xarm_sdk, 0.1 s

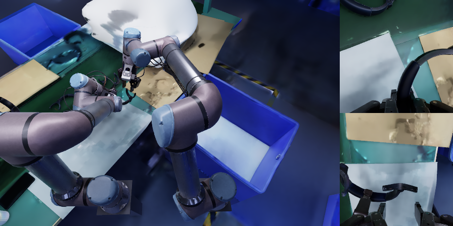R 525 190 231, -22 22 -95, -59 -81 -5, 50. L 540 304 107, 31 -25 -92, 46 -81 38, 21. Camera -146 -21 1048, 52 -2 -85, -3 -100 0
right.set_servo_cartesian([525.4, 189.7, 230.9, -176.9, 18.1, -34.9])
right.set_gripper_position(481)
left.set_servo_cartesian([539.9, 303.9, 107.0, 157.6, -7.7, 32.7])
left.set_gripper_position(201)

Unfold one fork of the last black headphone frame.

right.set_servo_cartesian([516.7, 198.3, 200.6, -176.1, 18.0, -35.3])
left.set_servo_cartesian([539.7, 304.1, 107.0, 157.5, -7.7, 32.8])
left.set_gripper_position(0)
